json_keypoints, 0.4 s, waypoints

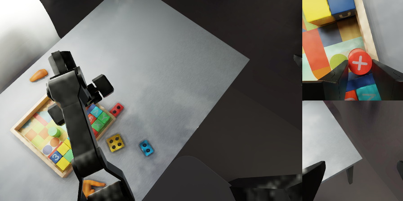R 356 -253 286, 76 -2 -65, -1 -100 2, 86. L 519 304 45, 22 6 -97, 28 -96 0, 26. Camera 222 191 733, 32 -12 -94, -34 -94 0
{"right": {"points": [264.5, -251.3, 363.2, 356.4, -200.3, 284.6, 355.6, -306.3, 286.4]}, "left": {"points": [492.9, 296.9, 161.4, 525.7, 282.1, 44.6, 512.7, 326.7, 44.6]}}

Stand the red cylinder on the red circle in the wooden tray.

{"left": {"points": [492.8, 296.5, 158.1, 527.9, 274.5, 41.4, 510.7, 333.5, 41.3]}}
